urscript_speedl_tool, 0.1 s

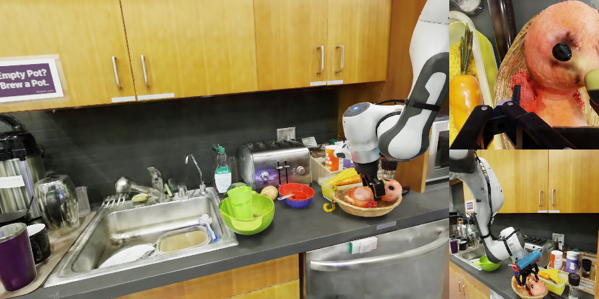R 500 365 734, 35 90 25, -8 29 -95, 76. Camera 440, -2 21 98, 100 9 0

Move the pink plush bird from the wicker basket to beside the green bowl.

speedl(in_tool([0.000, 0.000, 0.000, 0.00, 0.00, 0.00]), a=5)
rq_move(34)
